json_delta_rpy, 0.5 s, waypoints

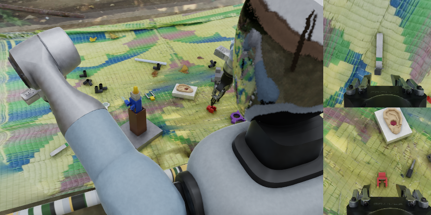R 608 -257 60, 22 14 -97, 52 -85 0, 54. L 614 341 78, 5 -8 -99, 91 42 1, 43. Camera -243 272 883, 71 -24 -66, -32 -95 0

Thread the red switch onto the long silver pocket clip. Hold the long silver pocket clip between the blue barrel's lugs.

{"right": {"position": {"x": 7.9, "y": 7.9, "z": -47.1}, "rotation": {"roll": -0.5, "pitch": 0.0, "yaw": 0.1}, "grip": 0.43}, "left": {"position": {"x": -0.9, "y": -6.0, "z": -44.5}, "rotation": {"roll": -0.3, "pitch": -1.6, "yaw": -0.9}, "grip": 0.32}}
